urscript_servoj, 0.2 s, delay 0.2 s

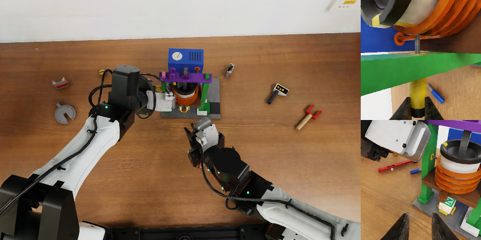R joints 46 71 23 32 16 4, 287 -10 174, 83 49 -28, 51 -86 0, 21. L joints -17 95 61 -8 7 81, 433 101 149, 67 -33 -67, -70 4 -72, 14. Camera 70 30 787, 37 -2 -93, -3 -100 1
servoj([0.8051, 1.2323, 0.3955, 0.5616, 0.2739, 0.0785]) # right
rq_move(201) # right
servoj([-0.2915, 1.6643, 1.0609, -0.1423, 0.1247, 1.4181]) # left
rq_move(219) # left

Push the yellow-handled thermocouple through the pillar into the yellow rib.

rq_move(202) # right
servoj([-0.2861, 1.6650, 1.0624, -0.1461, 0.1194, 1.4239]) # left
rq_move(164) # left
